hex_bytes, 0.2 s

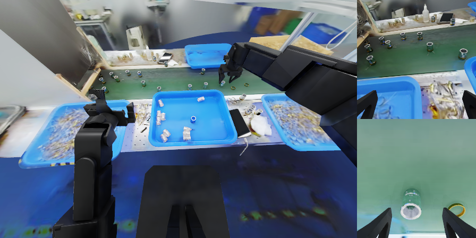R 278 409 498, 0 100 0, 100 0 6, 59. L -239 313 249, -9 32 94, 99 13 5, 99. Base. Camera 442, 0 87 50, 100 0 0

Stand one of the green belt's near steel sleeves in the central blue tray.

8257FE81880181B7FE674800800800800800800032800800800
